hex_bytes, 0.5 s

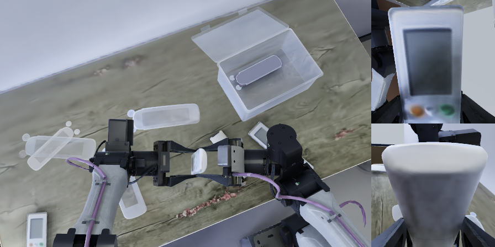R 37 820 182, -98 20 5, 1 -18 98, 51. L 16 869 190, 97 25 5, 0 -20 98, 51. Camera 1047, 0 95 32, 100 0 0

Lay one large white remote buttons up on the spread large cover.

7DF7F879880D8067F42CD80A7F87FF8018187ED7F2
